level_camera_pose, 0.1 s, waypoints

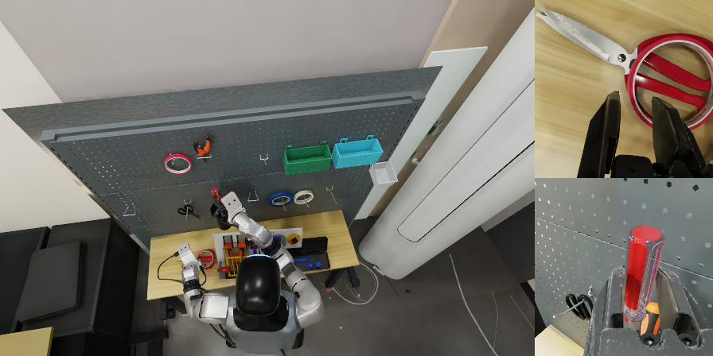R -179 859 517, -67 3 74, 74 1 67, 21. L -322 1282 407, -14 89 44, 94 -2 33, 24. Camera 1328, 0 82 57, 100 0 0
R455715379433503574574501567021 L420820352486589544594498533024

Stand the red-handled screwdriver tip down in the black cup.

R453730382432501573573500568006 L419826354485588544595500532025
